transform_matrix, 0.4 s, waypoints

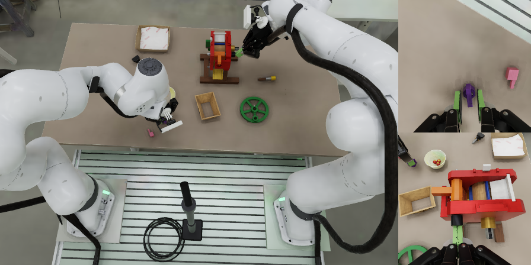R 492 -149 180, -7 64 -77, 100 3 -7, 0. L 285 130 31, 0 -1 -100, -55 84 -1, 28. Camera -204 -17 1076, 38 0 -92, 4 -100 1
right matrix: 0.026 0.997 -0.071 0.492 0.770 0.026 0.638 -0.149 0.638 -0.071 -0.767 0.180; gripper: 0.000
left matrix: -0.836 -0.548 -0.002 0.285 -0.548 0.836 -0.010 0.130 0.008 -0.007 -1.000 0.031; gripper: 0.028

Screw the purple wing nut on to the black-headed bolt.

right matrix: 0.024 0.997 -0.071 0.492 0.770 0.027 0.637 -0.149 0.638 -0.070 -0.767 0.180
left matrix: -0.836 -0.549 -0.004 0.285 -0.549 0.836 -0.003 0.131 0.005 0.000 -1.000 0.027; gripper: 0.027
